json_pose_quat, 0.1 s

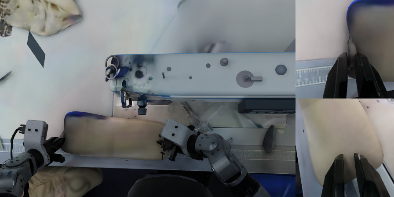R 169 55 17, 9 78 -62, 90 -33 -28, 12. L 152 332 32, 45 -21 -87, -6 -98 21, 9. Camera 152 3 861, 15 11 -98, 5 -99 -10
{"right": {"position": [0.169, 0.055, 0.017], "rotation": [0.343, -0.769, -0.468, -0.268], "gripper": 0.012}, "left": {"position": [0.152, 0.332, 0.032], "rotation": [0.108, 0.966, -0.004, 0.234], "gripper": 0.009}}

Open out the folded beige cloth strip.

{"right": {"position": [0.167, 0.051, 0.012], "rotation": [0.338, -0.778, -0.464, -0.255]}, "left": {"position": [0.149, 0.334, 0.028], "rotation": [0.111, 0.967, -0.006, 0.230], "gripper": 0.000}}
